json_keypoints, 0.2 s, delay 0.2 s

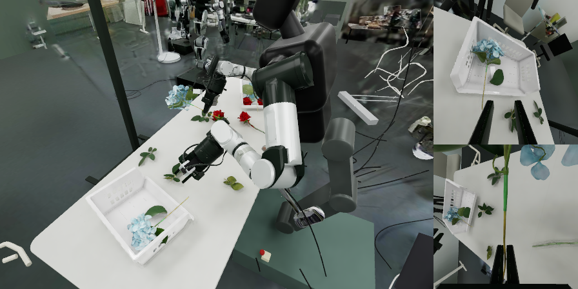R 402 -6 230, 15 54 -83, 20 -84 -51, 3. L 251 413 218, 50 57 -65, 84 -13 53, 32. Camera -157 845 880, 38 -65 -66, -87 -50 -1
{"right": {"points": [384.3, -70.6, 330.0, 399.5, 3.6, 236.2, 404.0, -15.6, 224.6]}, "left": {"points": [191.3, 344.4, 295.9, 273.2, 409.1, 231.2, 229.8, 416.0, 203.9]}}

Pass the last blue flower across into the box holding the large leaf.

{"right": {"points": [406.0, -50.3, 371.2, 420.2, 32.7, 285.1, 423.4, 17.2, 273.0]}, "left": {"points": [191.3, 344.6, 295.9, 273.4, 409.1, 231.3, 229.6, 416.1, 203.7]}}
